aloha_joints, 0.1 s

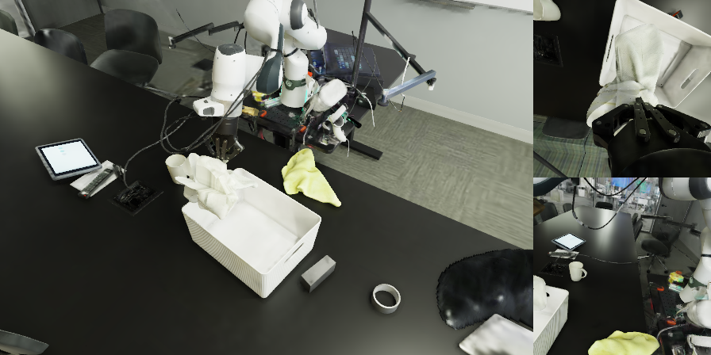R joints 13 43 9 -64 -11 121 8, 783 251 348, 27 4 -96, -24 97 -3, 1. Camera 1337 848 1061, -57 -44 -69, -61 79 0
[0.220, 0.743, 0.165, -1.112, -0.194, 2.116, 0.140, 0.01]

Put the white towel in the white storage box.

[0.219, 0.777, 0.157, -1.169, -0.202, 2.201, 0.149, 0.00]
